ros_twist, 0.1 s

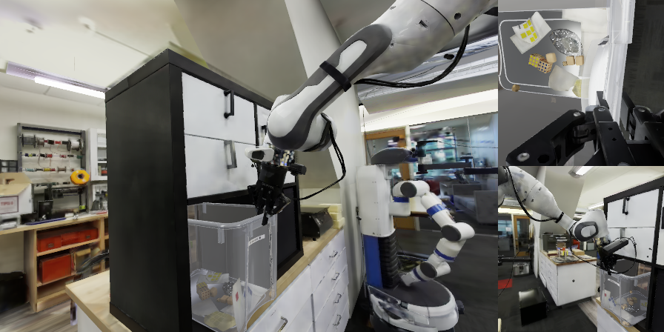R 687 12 273, 34 -3 -94, -94 1 -34, 17. Camera 370 518 398, 57 -82 5, -82 -57 -6

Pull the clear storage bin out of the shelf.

twist: {linear: {x: -0.121, y: 0.007, z: -0.022}, angular: {x: -0.01, y: -0.15, z: 0.02}}
gripper: {position: 0.000}
